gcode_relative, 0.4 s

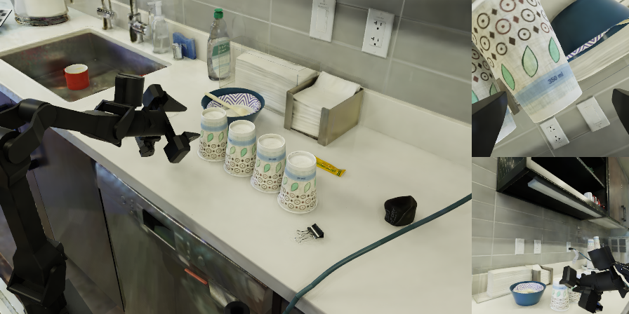R 446 143 106, 94 3 -35, 16 86 49, 75. Camera -76 -648 659, 53 63 -57, 76 -64 0

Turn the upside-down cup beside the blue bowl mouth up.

G91 G1 X3.1 Y-10.5 Z1.6 A-24.5 B-8.0 C7.1 S76.1
